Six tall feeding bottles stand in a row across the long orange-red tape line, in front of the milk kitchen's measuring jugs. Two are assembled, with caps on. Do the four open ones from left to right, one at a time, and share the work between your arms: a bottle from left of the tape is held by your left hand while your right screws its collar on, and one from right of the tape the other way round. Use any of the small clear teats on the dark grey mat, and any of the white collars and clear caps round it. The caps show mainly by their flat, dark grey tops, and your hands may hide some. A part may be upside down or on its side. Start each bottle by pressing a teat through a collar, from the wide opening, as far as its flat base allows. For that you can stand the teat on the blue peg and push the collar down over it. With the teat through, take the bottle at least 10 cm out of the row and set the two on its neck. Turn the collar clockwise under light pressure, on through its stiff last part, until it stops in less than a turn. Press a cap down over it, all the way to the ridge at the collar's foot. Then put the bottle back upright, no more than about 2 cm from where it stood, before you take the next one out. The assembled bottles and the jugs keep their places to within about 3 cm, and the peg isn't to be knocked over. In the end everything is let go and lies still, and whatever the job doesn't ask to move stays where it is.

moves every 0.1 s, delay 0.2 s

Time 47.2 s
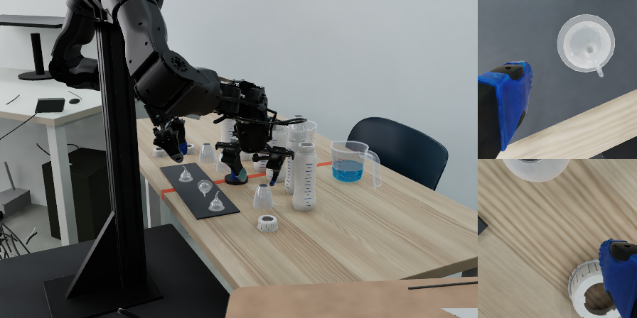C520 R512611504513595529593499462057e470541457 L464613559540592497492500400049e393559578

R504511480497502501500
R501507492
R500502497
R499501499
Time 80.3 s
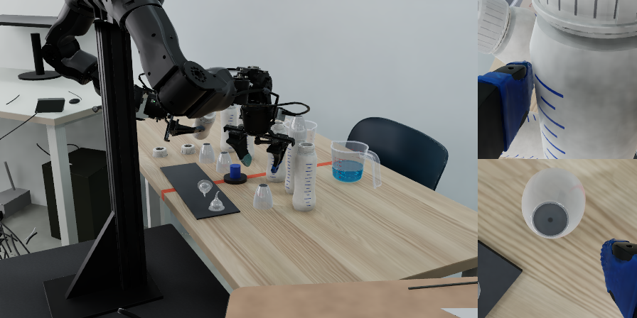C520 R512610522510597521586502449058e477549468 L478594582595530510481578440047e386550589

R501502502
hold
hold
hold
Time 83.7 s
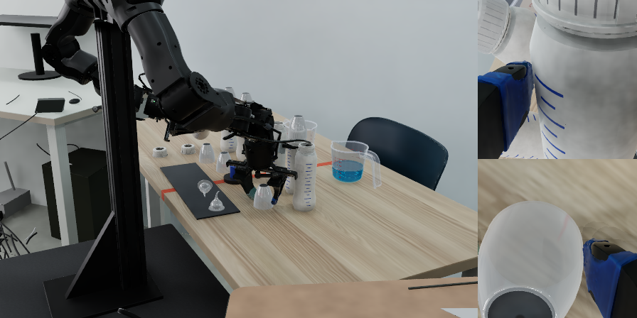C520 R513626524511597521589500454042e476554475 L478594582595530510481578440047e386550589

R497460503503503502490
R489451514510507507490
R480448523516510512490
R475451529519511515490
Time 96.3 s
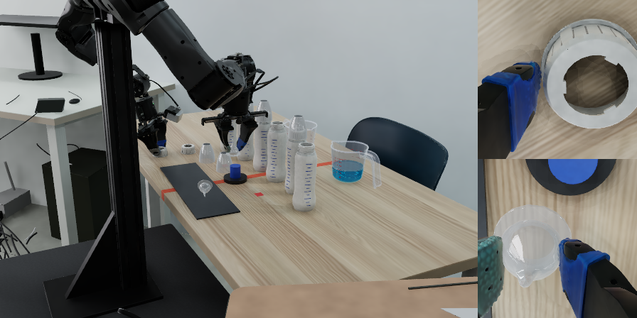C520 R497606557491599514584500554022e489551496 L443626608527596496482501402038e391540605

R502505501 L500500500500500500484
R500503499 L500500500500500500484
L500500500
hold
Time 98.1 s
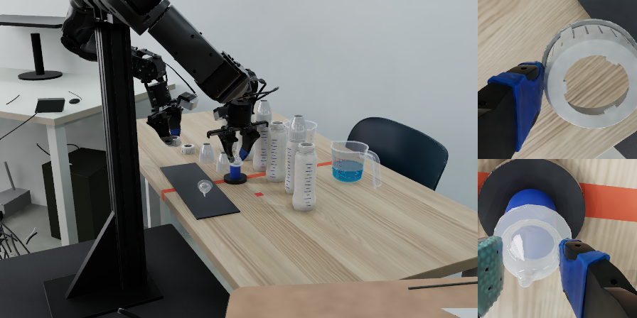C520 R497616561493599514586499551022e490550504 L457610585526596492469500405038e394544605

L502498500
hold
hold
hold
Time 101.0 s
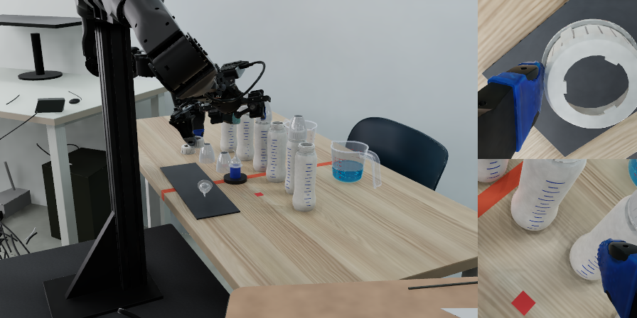C520 R508588538554549569584476451055e474538457 L477605565524597493468501405038e415558593

R500536485508512500500e470527511 L535495465498502497490e539500484
R501515494505507500500 L520502479e525497494
R500506498502503501500 L511504491
L505503498
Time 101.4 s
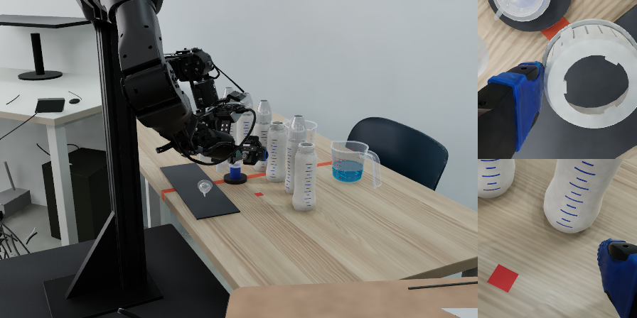C520 R509602532566539564573483434055e464546459 L489604553526596491467501406038e430561586

L501502498
L500500498
hold
hold
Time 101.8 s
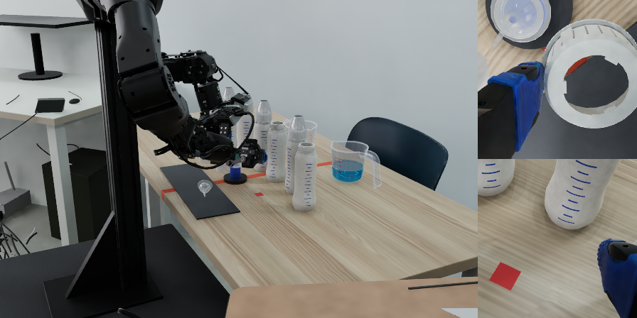C520 R509602532567539564573484434055e463547459 L490604553526596492467501406038e431561586

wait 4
L504501504
L508503508
L515507516
L519510521
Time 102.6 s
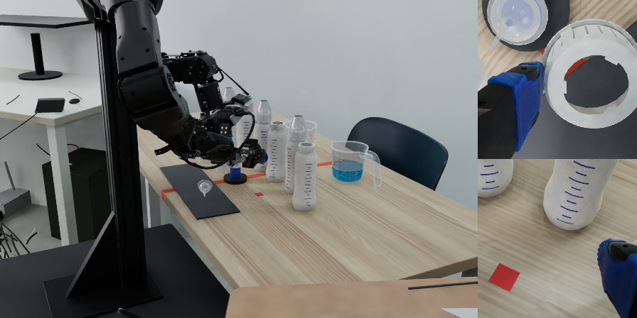C520 R509602532567539564573484433055e463547459 L491606554525596491465500406038e433560586

L516516518e510494507
L510521511e508496503
L504519507
L500514504
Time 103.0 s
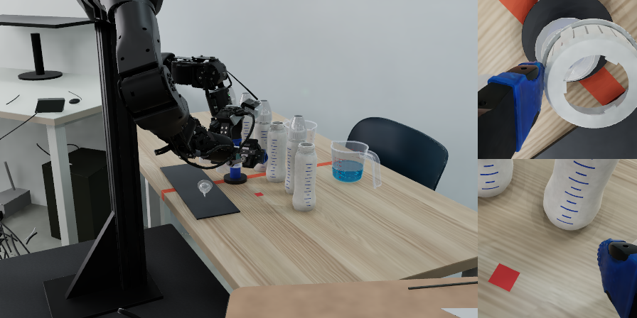C520 R509602532567539564573484433055e463547459 L497611559527596491467500406038e435559587

L500506499
L499502499
hold
hold
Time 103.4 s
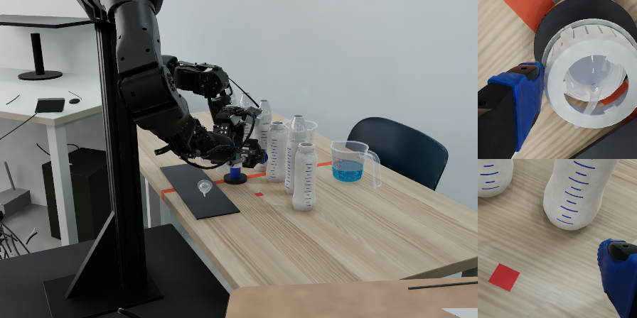C520 R509602532567539564573484433055e463547459 L497614560526596491467501406038e435559587

hold
L499502500
L499503500
L498505500
L497507500
L497506500
L498506500
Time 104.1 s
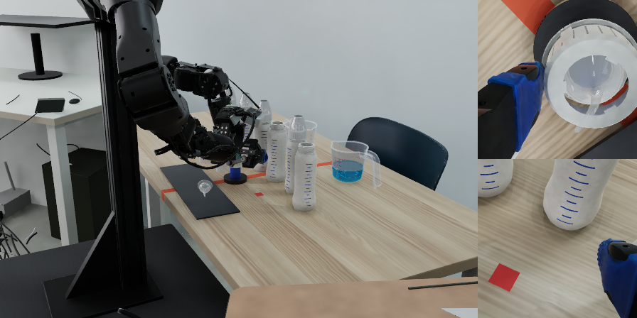C520 R509602532567539564573484433055e463547459 L497616560526596491467500406038e435559587

L498507500
L498508499
L497508499
L495509500
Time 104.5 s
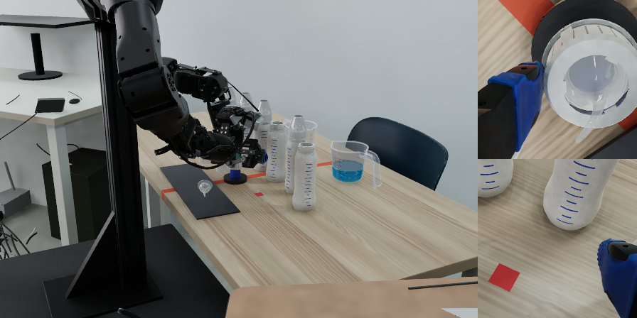C520 R509602532567539564573484433055e463547459 L497618560527596491467501406038e435559587

L496507500
L496506500
L496505500
L496504500
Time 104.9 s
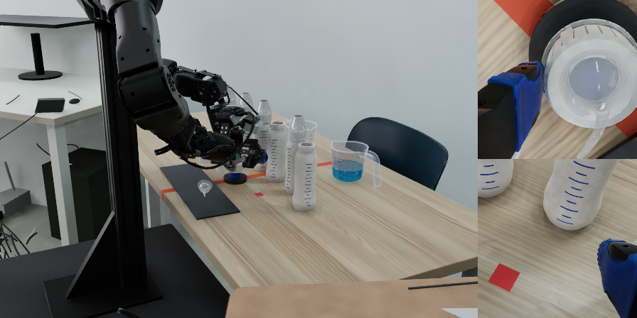C520 R509602532567539564573484433055e463547459 L497619560527596491467501406038e435559586

L496504500
L496504500
L496504500
L496504500
L496504500
L496504500
L496504500
L497502500
L497500500
L499495500
L502489499
L504481500
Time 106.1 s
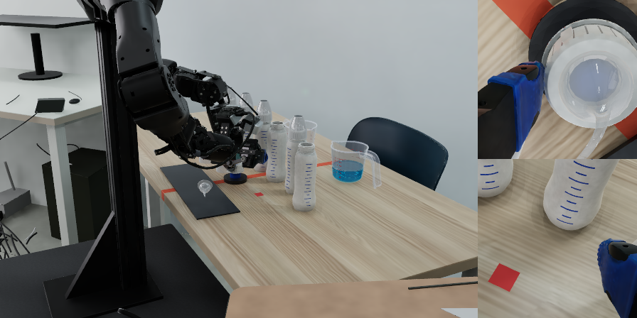C520 R509602532567539564573484433055e463547459 L496619560526596491466500406038e435559586

L506475501
L499464503494493499490
L491456506489487499490
R499499508502502499500 L479450509482479499490
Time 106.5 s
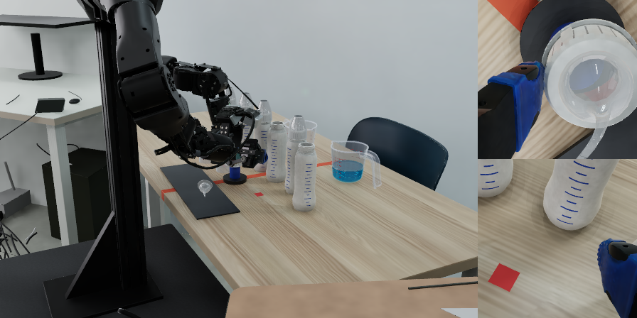C520 R509602532567539564573484433055e462548460 L496607558526596487471495404038e431559589

R499499516505505498500e485516512 L467448509476472500490
R497497533511511497500e475530530 L459456511472468500490e441495519
R496497545516517497500 L453467511469466501490e429493510
R496497548516515498500 L452485513471467503490
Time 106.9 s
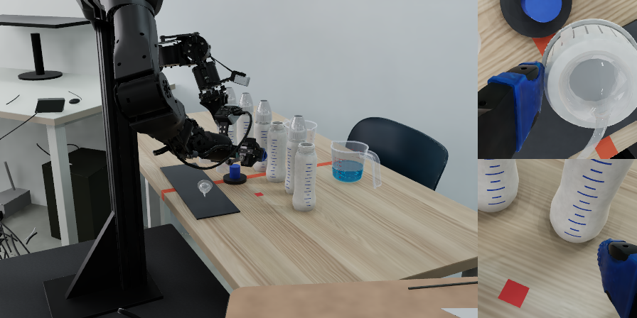C520 R509602540575530559564488424055e458554468 L485586560539585464509458410038e415558592

R500497544514512498500 L453499510472469504490
R505497529509508498500e484515538 L460507503478477506490
R505500519504504499500e487508526 L469507500484484505490
R505500506502503500500 L483504498492493503490e480498476
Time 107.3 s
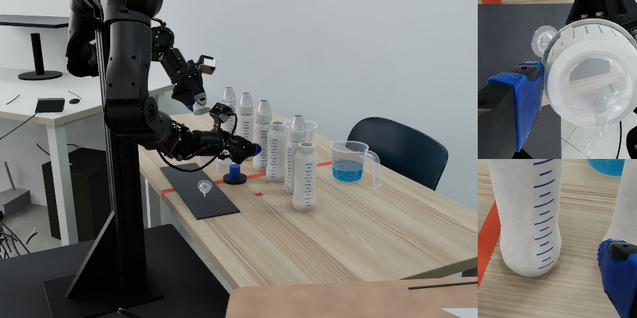C520 R508601554583519553554499416055e451562480 L473583565552573456538434436038e395556589

R502501501 L492502498497498502490e493502485
L500498498
R501499501
hold
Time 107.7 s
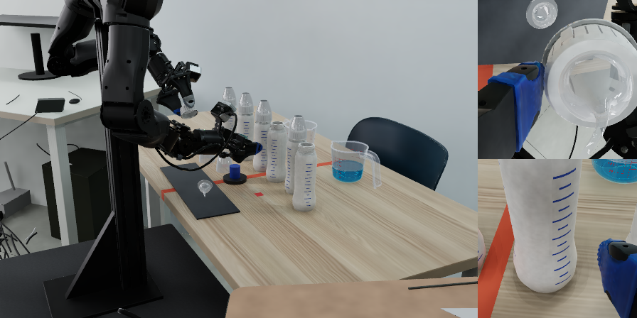C520 R509602555584519551552501414055e448564485 L468584564553571454544430443038e388554583

hold
hold
hold
hold
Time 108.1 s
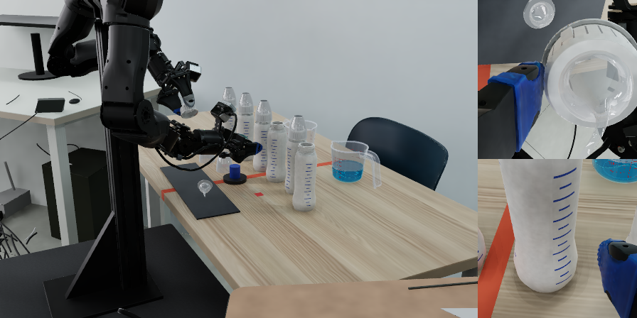C520 R509602555584518551552500414057e449564487 L469584564554571454543430443038e388554583

R504501502501500497507
R507503504502500495507
R515506508504500493500
R522507513505500492500
R526507514503501495500
R525504515501501497500
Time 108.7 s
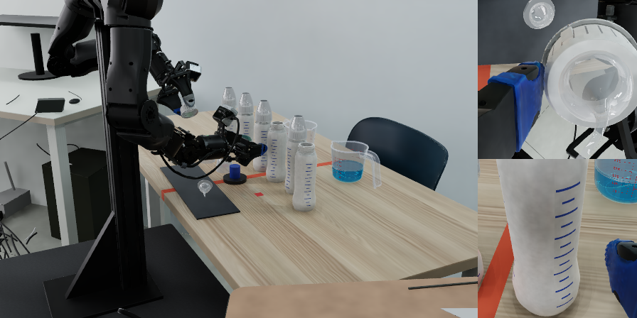C520 R515604558585507552552500415062e452565493 L469584564554571454543430443038e388554583

R522500514
R519500512
R513500508
R508500504
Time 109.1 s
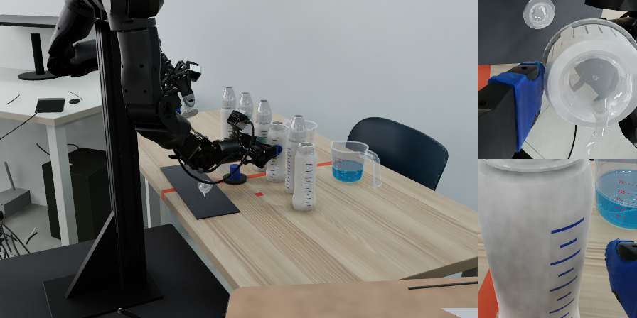C520 R522605563585505552552499415062e457566500 L469584564554571454543430443038e388554583

R504500502501500500491
R502500501501500500491
R501500500500500501495
hold
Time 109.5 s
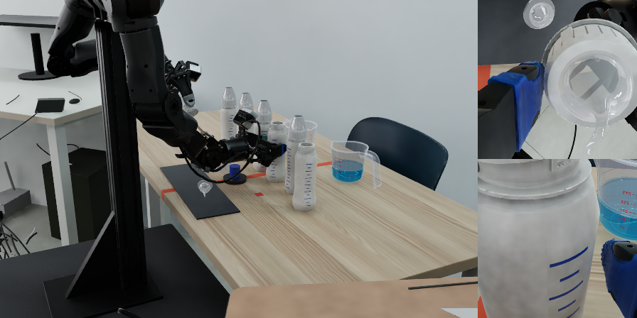C520 R524605564585504552552500415054e460565503 L469584564554571454543430443038e388554583

hold
hold
R500501499500500500474
R500501499500500500474
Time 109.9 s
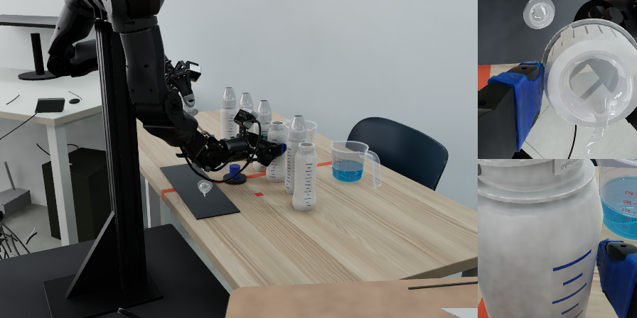C520 R524605564585505552552500415054e460565503 L469584564554571454543430443038e388554583

R500500500500500500482
R500499500500500500482
R500500500500500500482
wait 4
R499496499
R498493499
R489484494
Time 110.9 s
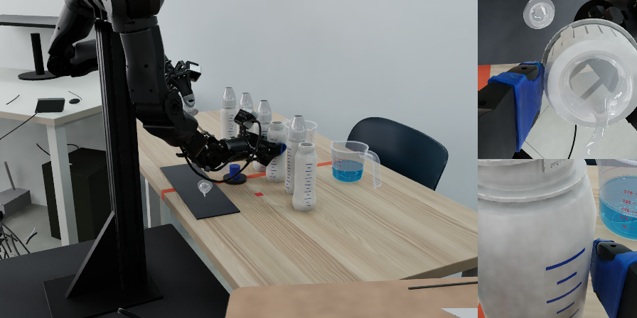C520 R525604564586505552552501414047e458565501 L469584564554571454543430443038e388555582

R481477489 Le501504490
R471476482496498498490 L505501494497496500490e503508481
R467480476492496496490 L511500487493492499490
R469489471482492493490 L517502477488487500490
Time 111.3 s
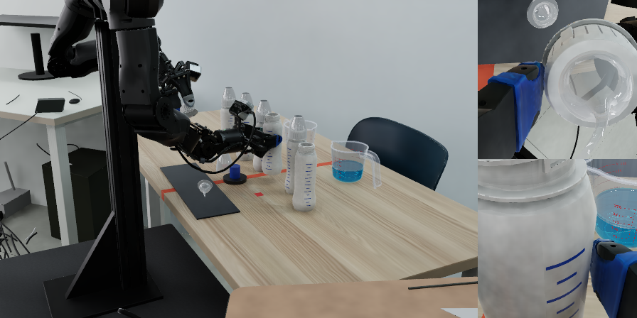C520 R519596560586505551551498414047e455565491 L469584564555570455544430444038e389556579

R473496469474488490490 L522503468484483500490
R478501466468486487490 L518503472486488500490
R481504465465484485490e499476457 L511503481491494500490
R482505465464484485490e495474462 L505503492497497501490
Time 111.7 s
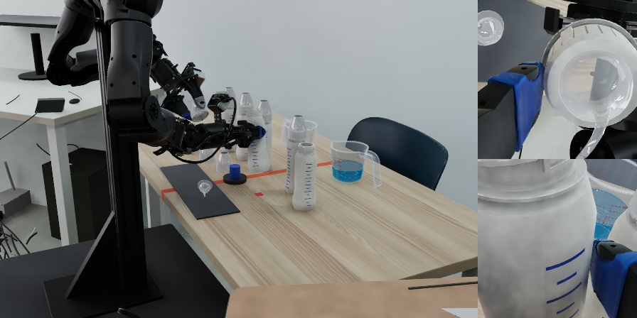C520 R507594547577514562561457434047e453558472 L477584554565561455552421467038e391559569

R483506463465487486490 L501502496
R488503473475490490490 L499501499
R492502483485493494490
R495501493493496497490e492495495 L499502499e501500494
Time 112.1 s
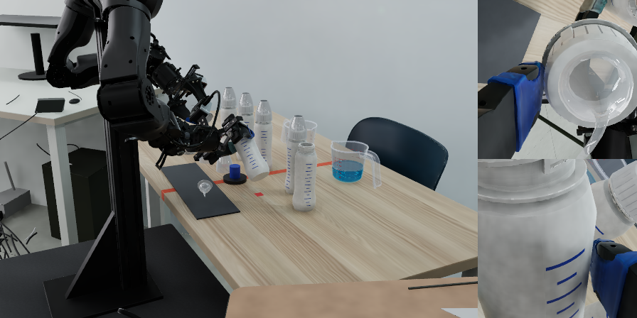C520 R503595536570527566559427466047e454551461 L478584553565561455553421469038e392560566

R497501497497499500490e490500499 Le501500494
hold
hold
hold
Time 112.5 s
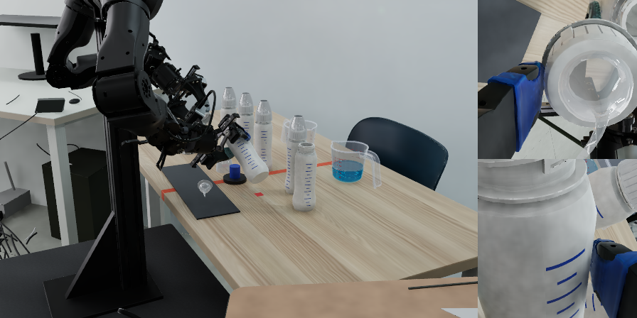C520 R501596534568530567559424474047e453548458 L478585553565561455553421469038e393560565

hold
hold
hold
L505498499
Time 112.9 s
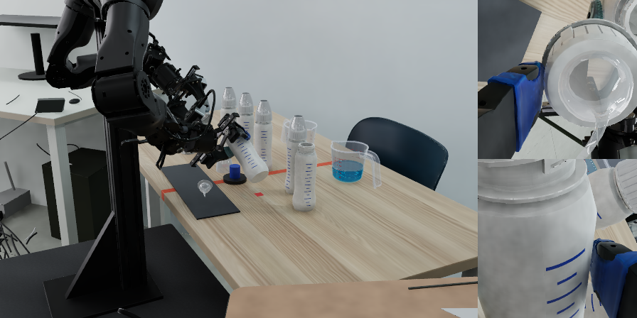C520 R501595534569530566559424474047e453548458 L478585552565561455553421469038e393560564

L510496496
L519493491
L527489487
L529491486
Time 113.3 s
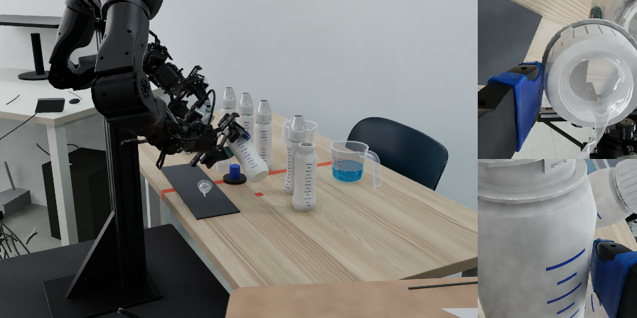C520 R501595534569530566559424473047e453548458 L482584551564563455555422469038e397562564

L527493486500500497490
L520501485
L516505485
L512507487
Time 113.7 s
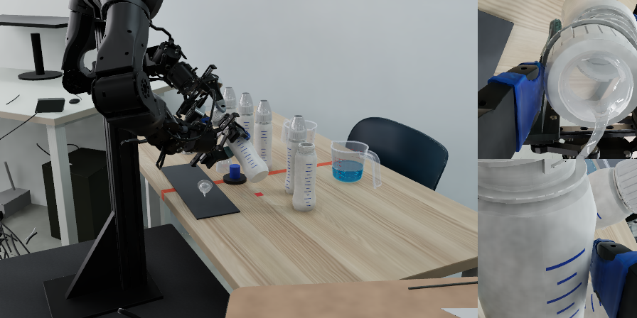C520 R501595534569530566559424473047e453548458 L490585545564562455554422470038e404564562

L510505489
L506503494
R498499503 L504501496
R498498503 L502501497505507493490e498501514
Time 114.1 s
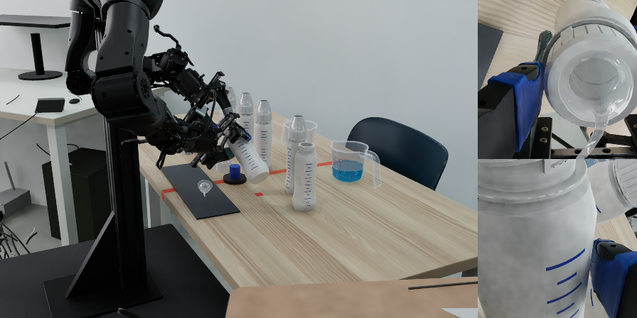C520 R502596533570531565559424473047e453548458 L493587542565562455554421470038e406565561

R498498504 L502500497510513485490e495501523
R498499503 L500502501518520476490
L499502501523526470490
L498503502525528468490
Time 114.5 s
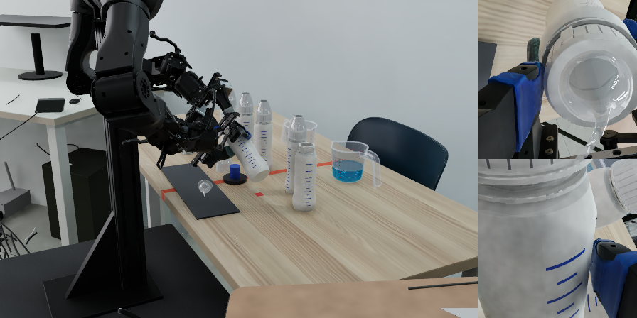C520 R502595534569529566558423473047e453548458 L494586540569553451529417452038e406564566

L499504503525529468490
L499503503525529468490
L500503503525528467490
L500502502525528467490
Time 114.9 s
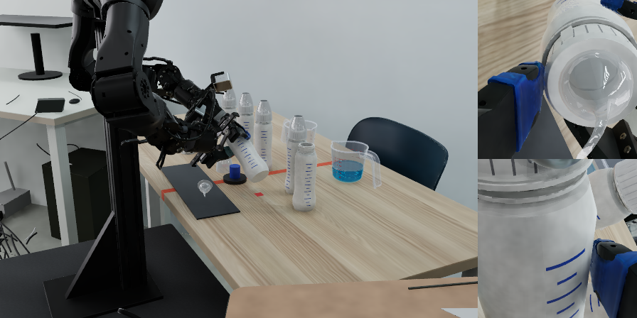C520 R501595534569530566559424474047e453548458 L493587540568537436460446426038e407563581

R502500498 L501502502525529467490e524490535
R502500498 L502501502523527469490e527488534
L501500503522526470490
L503500504520523473490
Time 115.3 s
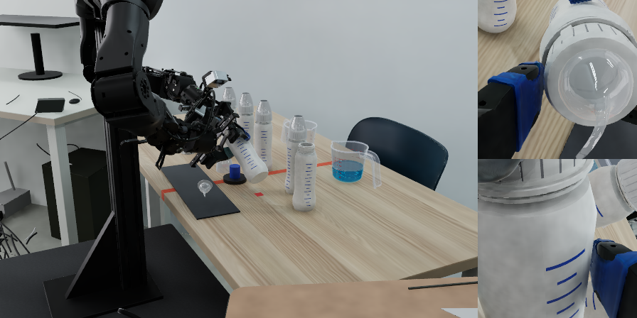C520 R501596534568531566560424474047e453548458 L493588540558531424423491437038e413561590

L503499503518521476490
L500500500500500500490
L500500500500500500490
L498501498502503496490
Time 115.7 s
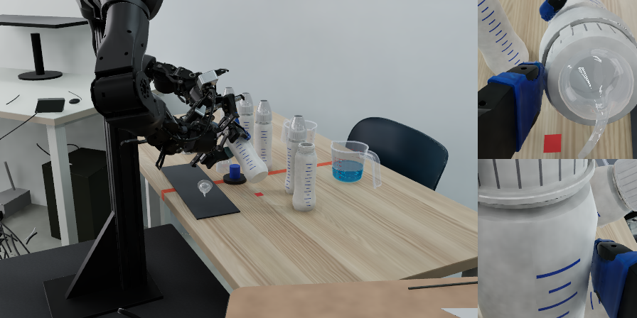C520 R501596534569531566559424474046e453548458 L493587539548531418412520456038e419558595

L500500500503503497490
hold
hold
hold
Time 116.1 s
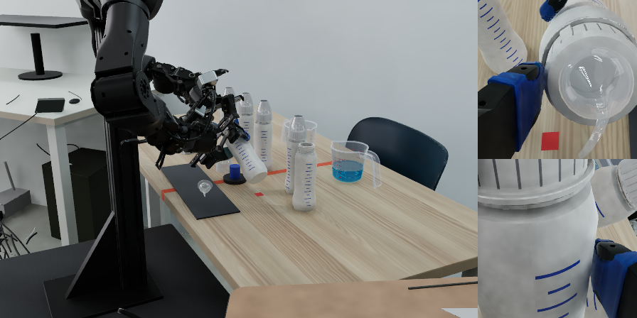C520 R501596534569531566559424474046e453548458 L493587539548531418412523458038e419558595

L501499500500500499515
L501500500500500499515
L500500500500500500511
hold
hold
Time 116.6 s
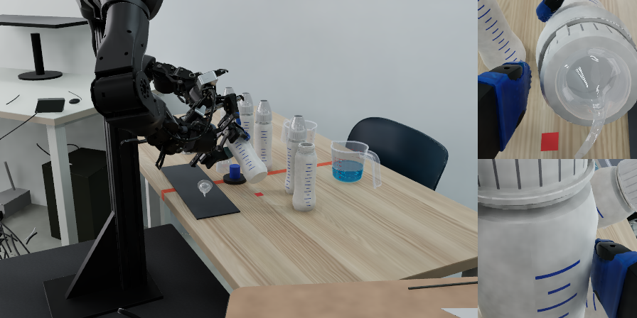C520 R501596534569530566559424473046e453548458 L493587539547531418412524459051e419558596

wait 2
L497496505
L494492510
L487485520
L482480528502500501500e484476531
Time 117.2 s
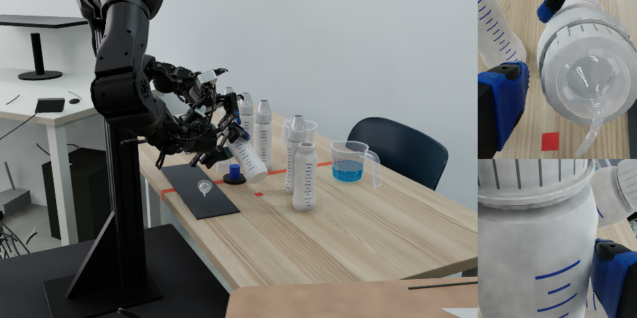C520 R501596534569530566559424473046e453548458 L492585541547530417412524459052e417555599

L485485533511498507508e487470534
L490493537520496513508
L498505536527494518500
L504519536533493522500
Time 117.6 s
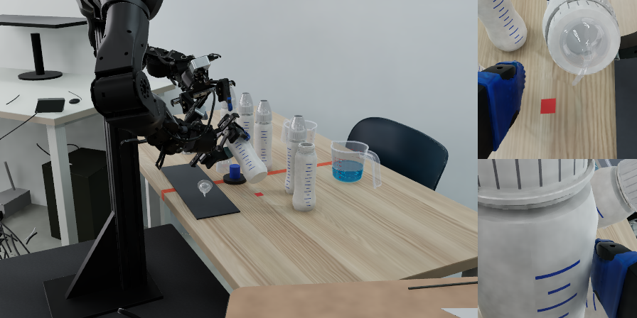C520 R501596534569530566559424473046e453548458 L486580551545545423411519459058e416549606

L507526535536493524500e540486509
L510527532537493525500e553488502
L513526533537495524500
L516525529534495521500
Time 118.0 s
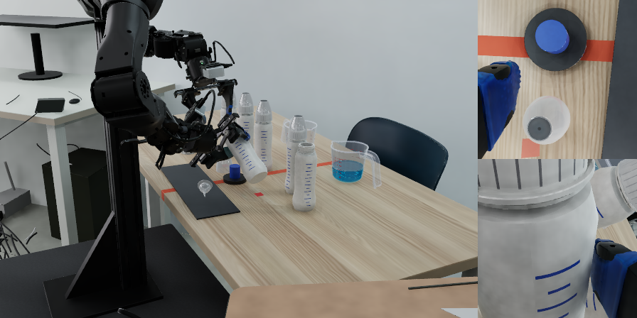C520 R501596534569530566559424473046e453548458 L485594567524590464411505454059e425545609

L512530517525496516500
L509534509518497513500
L505527503510499508500
L503518497503501503500
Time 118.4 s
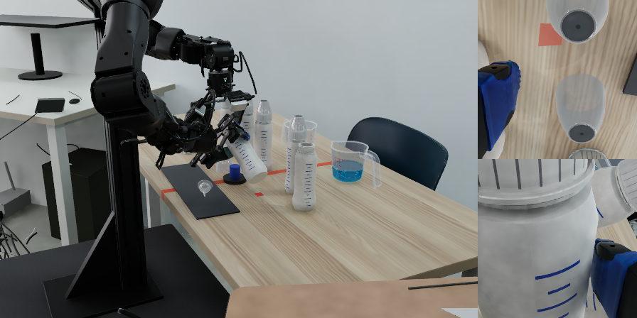C520 R501596534569530566559424473046e453548458 L489608579498600505415501448059e442545602

L501509496
L499504498
L498502498
L499502498
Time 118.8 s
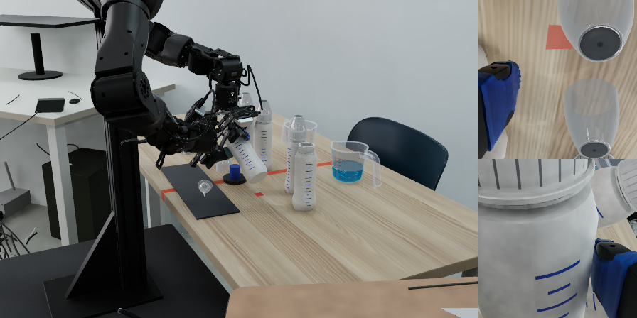C520 R501596534569530566559424473046e453548458 L490610578497600507415501448059e445546599

L499502498
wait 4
L499505500500498500500
L499510499500497500500
L499520498500495501500
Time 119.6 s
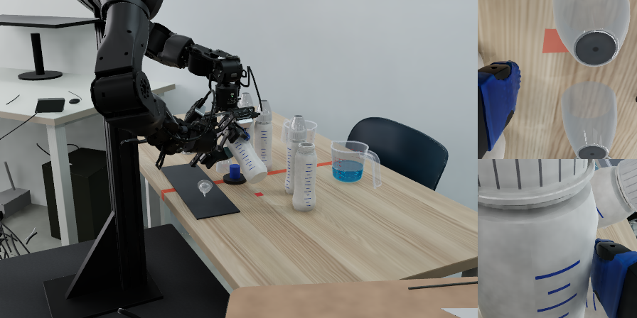C520 R501596534569530566559424473046e453548458 L490611578497600506414501448059e445547598

L499528497500493501500
L498527497500495501500e499514482
L497524497e498513483
L497518495
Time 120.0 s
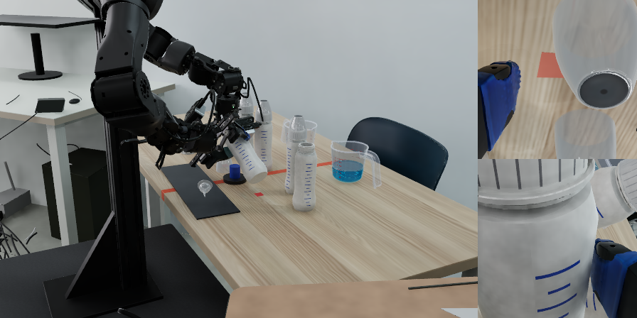C520 R501596534569530566559424473046e453548458 L490622579496600508418501443059e446550593

L497512497
L500505498
hold
hold
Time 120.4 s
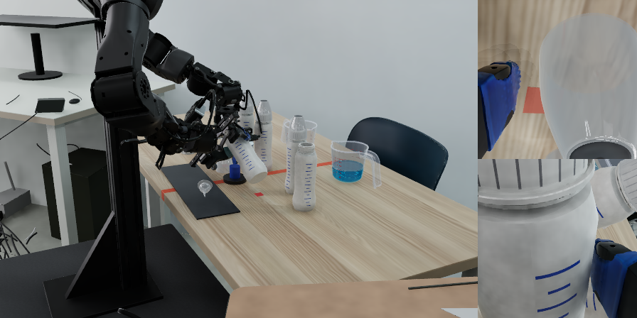C520 R501596534569530566559424473046e453548458 L489626578496600507419500442059e445552590

hold
hold
L500499501500499500466
L500499500500499500466
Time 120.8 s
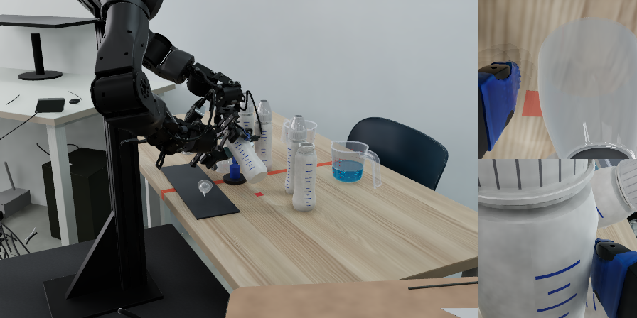C520 R501596534569530566559424473046e453548458 L489626577496600506418500442053e446552590

L500500501500499500480
L500500500500500500484
L500500500500500500484
L500500500500500500484
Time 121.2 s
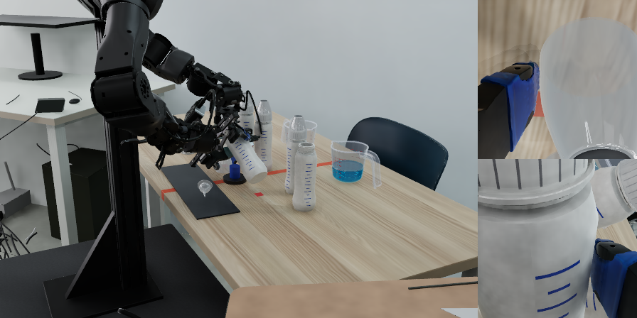C520 R501596534569530566559424473046e453548458 L489626577496600506418500442042e445552591

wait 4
L500494500
L500489500
L501472499499499500490
L501458501499497500490
L503449497494493499490
L501446495490488499490
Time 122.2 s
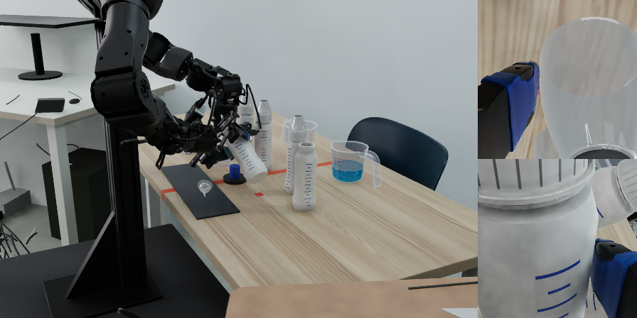C520 R501596534569530566559424473046e453548458 L488614575493600503420496440042e443551594

L499446488482480500490
L497447482476473501490e490485524
L496450481475471502490e486486524
L496452483475471501490
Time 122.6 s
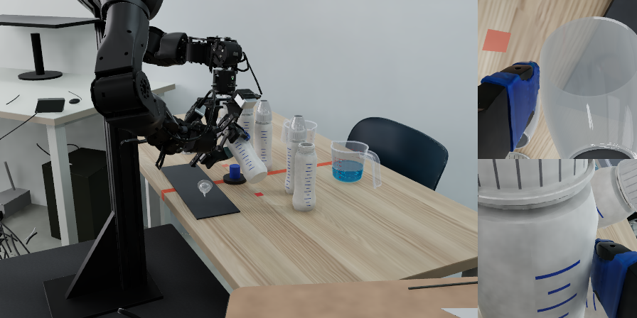C520 R501596534569530566559424473046e453548458 L487593566494596472443474422042e439548601

L496453481474471501490
L493456479474471502490
L492472479475473503490
L492486480477476503490
